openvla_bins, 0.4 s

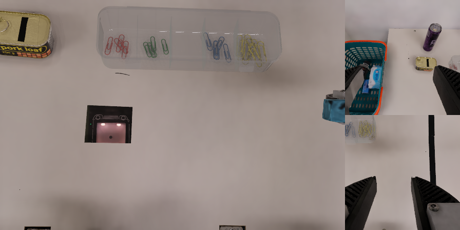R 237 -15 588, -7 -13 99, 100 1 8, 45. L -328 -77 387, -5 -55 83, 100 -1 5, 94. Camera 699, 7 -34 -94

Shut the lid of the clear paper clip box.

done
